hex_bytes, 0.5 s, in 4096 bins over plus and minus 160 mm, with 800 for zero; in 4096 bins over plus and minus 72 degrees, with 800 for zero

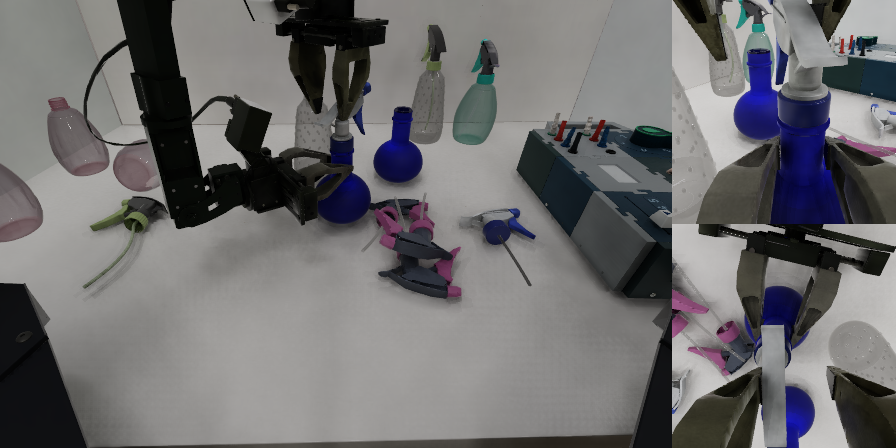R -9 145 453, 0 100 -1, -71 0 70, 44. L 3 228 438, 85 5 53, 53 -1 -85, 28. Camera 310, -1 60 80, 100 1 0

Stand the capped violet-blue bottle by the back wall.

8018127A88008017FC56D7FD82F7FE7EA8047FBFFF
